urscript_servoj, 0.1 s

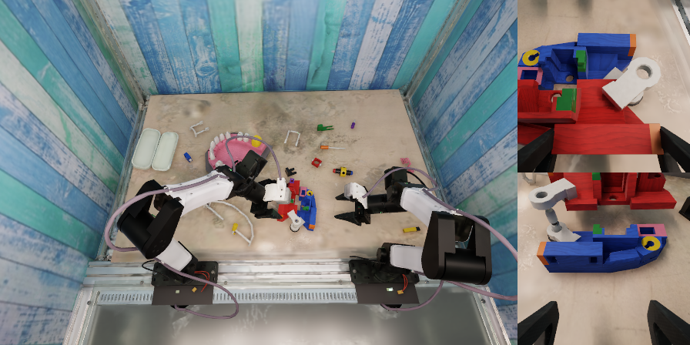R joints -7 72 26 -39 -57 -83, 187 -183 69, 16 83 -54, 98 -19 -1, 61. L joints -42 88 49 -24 37 49, 186 8 83, -12 -69 -72, -99 16 1, 68. Camera -176 59 924, 50 1 -86, -1 -100 -2
servoj([-0.1225, 1.2567, 0.4602, -0.6728, -0.9980, -1.4491]) # right
rq_move(83) # right
servoj([-0.7276, 1.5411, 0.8567, -0.4170, 0.6430, 0.8604]) # left
rq_move(64) # left

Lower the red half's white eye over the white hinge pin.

rq_move(82) # right
servoj([-0.7227, 1.5523, 0.8370, -0.3853, 0.6401, 0.8687]) # left
rq_move(179) # left
